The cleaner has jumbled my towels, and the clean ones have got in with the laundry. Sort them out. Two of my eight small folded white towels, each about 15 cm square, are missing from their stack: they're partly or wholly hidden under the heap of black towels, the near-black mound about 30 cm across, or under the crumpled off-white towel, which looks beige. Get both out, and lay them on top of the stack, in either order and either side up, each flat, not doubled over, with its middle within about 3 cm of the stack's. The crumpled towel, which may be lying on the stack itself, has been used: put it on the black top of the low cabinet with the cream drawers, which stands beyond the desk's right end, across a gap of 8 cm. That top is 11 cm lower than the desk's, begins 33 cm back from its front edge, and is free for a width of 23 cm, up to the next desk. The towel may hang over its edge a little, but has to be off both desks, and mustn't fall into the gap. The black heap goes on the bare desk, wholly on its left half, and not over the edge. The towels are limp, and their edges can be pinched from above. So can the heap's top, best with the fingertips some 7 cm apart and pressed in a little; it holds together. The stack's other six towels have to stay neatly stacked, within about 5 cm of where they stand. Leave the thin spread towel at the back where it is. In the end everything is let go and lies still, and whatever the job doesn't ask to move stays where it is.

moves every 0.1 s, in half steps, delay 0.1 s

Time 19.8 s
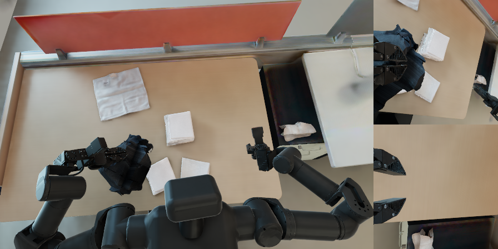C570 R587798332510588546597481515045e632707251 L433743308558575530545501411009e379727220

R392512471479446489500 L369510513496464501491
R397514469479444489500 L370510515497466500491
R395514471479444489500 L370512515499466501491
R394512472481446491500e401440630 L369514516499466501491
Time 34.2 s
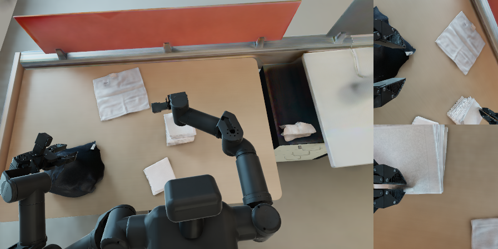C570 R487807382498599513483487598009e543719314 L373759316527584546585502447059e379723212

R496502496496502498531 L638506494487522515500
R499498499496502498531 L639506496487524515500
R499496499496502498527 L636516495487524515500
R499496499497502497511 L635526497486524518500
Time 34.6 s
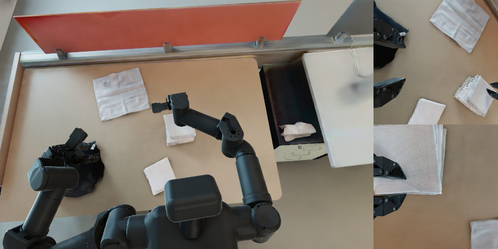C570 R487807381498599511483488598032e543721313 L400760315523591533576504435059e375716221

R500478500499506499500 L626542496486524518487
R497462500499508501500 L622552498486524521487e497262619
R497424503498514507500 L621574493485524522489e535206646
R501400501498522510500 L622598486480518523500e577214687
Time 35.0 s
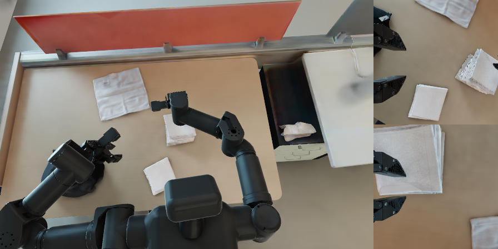C570 R487802380498599510488490599038e545719314 L422768315521595523562505422049e374700240

R537394499499528511500 L616626482476510524500e616284727
R567406491499530511500 L608642483476512524500e642386744
R604438484499530511500 L604642481478520520500e642484719
R616462476498526513500 L594626479479522516500
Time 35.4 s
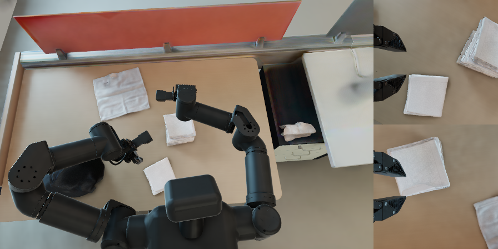C570 R496784378493599510508491599038e557712316 L443788314509599511553504415046e390668274

R625480471498526513500 L571608489487516512500
R625482471497528511500 L557602494491512508500
R623482469497526511500e616502465 L533596495493508504500
R623480472499526511500e613500455 L520588495
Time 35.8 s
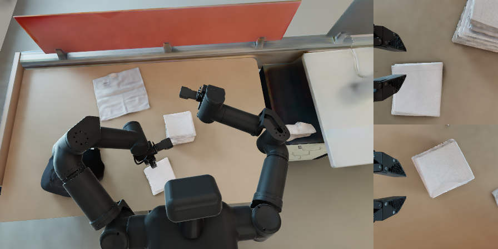C570 R520779372487599510528494596038e581713313 L455810313501600502543501410046e410678298

R623478475499528511500 L509564495
R618482472498526510500 L503546494
R603482480498522507500 L501522501
R587482486500520506500 L500508500
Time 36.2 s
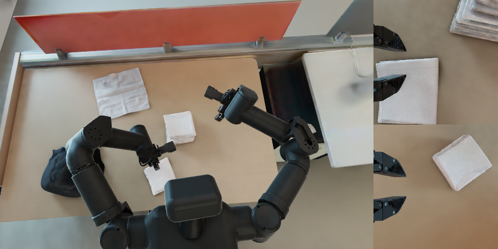C570 R543775366482598511544498590038e601711304 L457822312501600500542500409046e415687303

R559488490500514506500
R543492494500508503500
R520498495
R509500498
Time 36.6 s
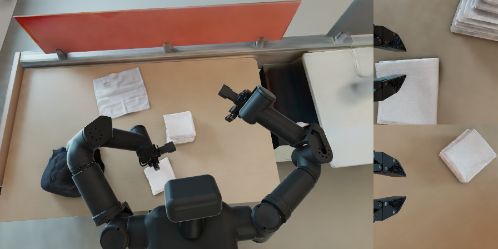C570 R554773365480597513551499586038e609708298 L457822312501600500542500409046e415688303

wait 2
L500504500
L499510499
L497510497
L496512498
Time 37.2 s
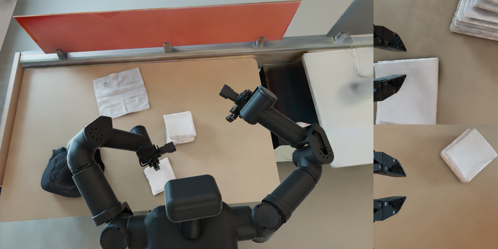C570 R554773364480597513551499586038e610708297 L457823312501600500542500409046e415688303

L497514500
L497512497
L497510497
L497512500
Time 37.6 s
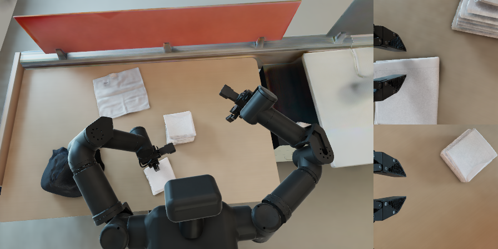C570 R554773364480597513552500586038e610708297 L457825311501600500542500409046e415690303

L497512500
L499512499
L499514499
L500512500
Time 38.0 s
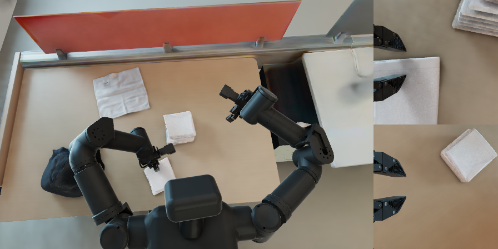C570 R554773364480597513552500586038e610708297 L456828311501600500542500409046e415692304

L500512500
L500512500
L499512499
L500500500
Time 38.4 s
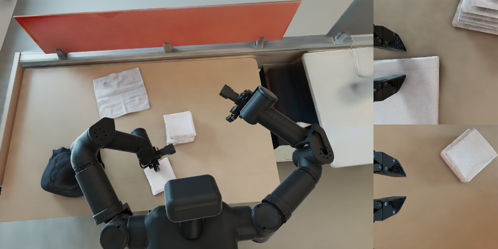C570 R554773364480597513552500586038e610708297 L456830311501600500542500409046e416693304

L500500500
hold
hold
L500498500500500500460
L500494500500500500460
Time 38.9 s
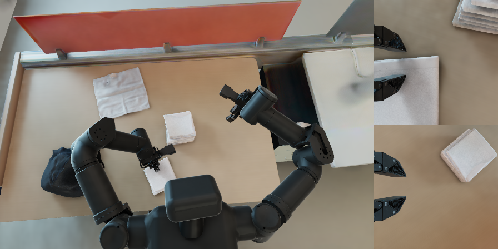C570 R554773364480597513552500586038e610708297 L457830311501600500542499409042e416694304

L497496506501500501462
L497498503500500500479
L504454483499500499491
L508408474500500500491
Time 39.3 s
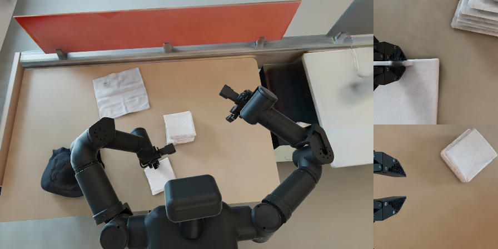C570 R554773364480597513552500586038e610708297 L456828311501600500542499409009e415691303

L515382484501500499491
L519380491
L520380501
L522380510
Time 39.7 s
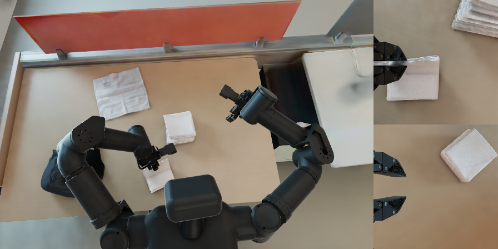C570 R554773364480597513552500586038e610708297 L459807306501600499542498409009e412676298

L526380520
L527380524
L527380527
L525380528
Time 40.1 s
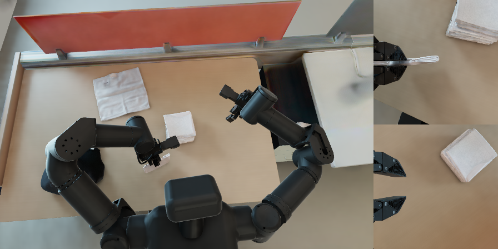C570 R554773364480597513552500586038e610708297 L463783307501600498542498409009e413661291

L517426522
L508472515
hold
hold
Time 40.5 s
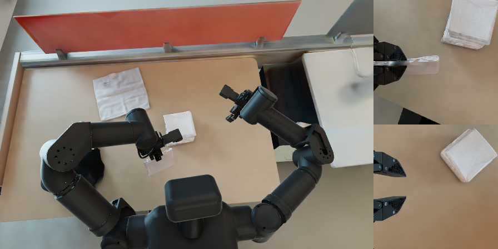C570 R554773364480597513552500586038e610708297 L466772311502600500542499409009e414653287

hold
hold
hold
hold
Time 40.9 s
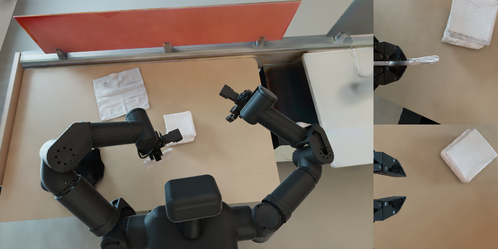C570 R554773364480597513552500586038e610708297 L466771311502600500542499409009e414653287

hold
hold
hold
hold
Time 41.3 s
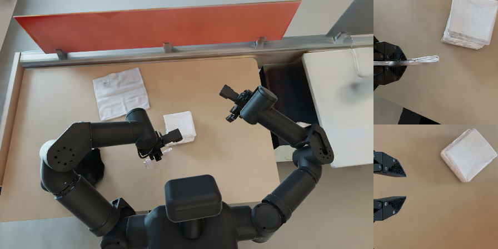C570 R554773364480597513552500586038e610708297 L466771311502600500542499409009e414653287

hold
hold
hold
hold
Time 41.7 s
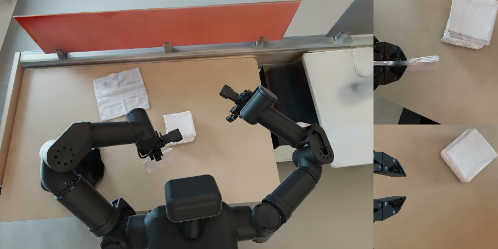C570 R554773364480597513552500586038e610708297 L466771311502600500542499409009e414653287

hold
hold
hold
hold
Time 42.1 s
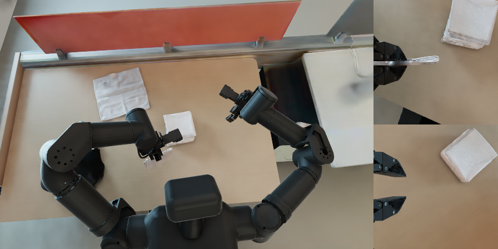C570 R554773364480597513552500586038e610708297 L466771311502600500542499409009e414653287

hold
hold
hold
hold
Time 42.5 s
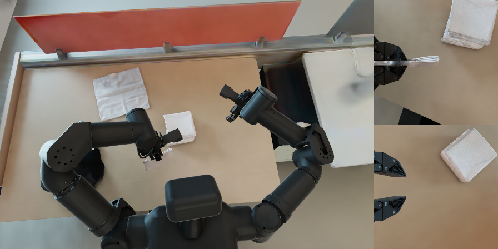C570 R554773364480597513552500586038e610708297 L466771311502600500542499409009e414653287

hold
hold
hold
hold
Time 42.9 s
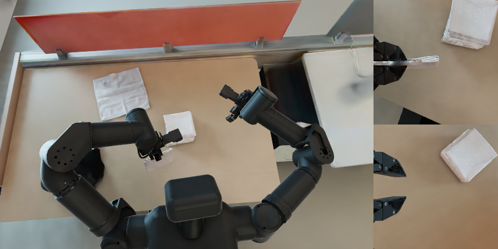C570 R554773364480597513552500586038e610708297 L466771311502600500542499409009e414653287

hold
hold
hold
hold
